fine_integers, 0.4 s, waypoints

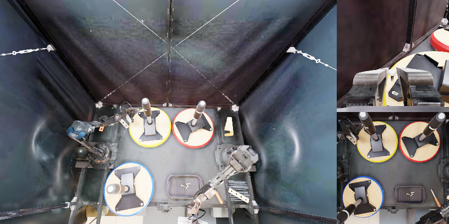R -457 -121 246, -90 16 -41, -17 -99 -1, 19. L 335 236 117, 60 -74 -30, -78 -63 -1, 10. Camera -217 9 1240, 43 -1 -90, 2 -100 2
-45700,-12116,24603,-25492,2149,16444,1923,33520,23608,11737,19768,-9590,14547,1025

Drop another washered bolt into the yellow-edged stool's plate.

-45716,-12099,24600,-25493,2151,16448,1893,33678,23136,10100,20206,-9596,14475,0
